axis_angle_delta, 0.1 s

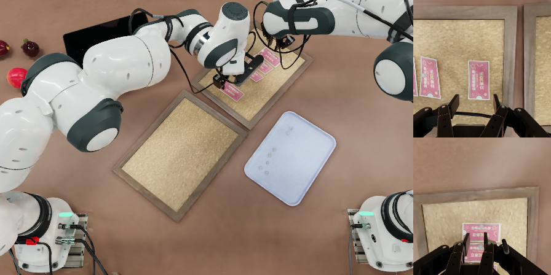R 625 -227 60, 0 0 -100, -69 -72 0, 29. L 483 -53 51, -1 0 -100, -74 67 1, 65. Camera -91 12 1038, 34 1 -94, 0 -100 -1

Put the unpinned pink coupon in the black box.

right position: 0.0 0.0 0.0; rotation: 0.73 0.67 -0.12 0.1
left position: -0.2 0.2 0.0; rotation: 0.98 -0.16 -0.09 0.1; gripper: 6.5
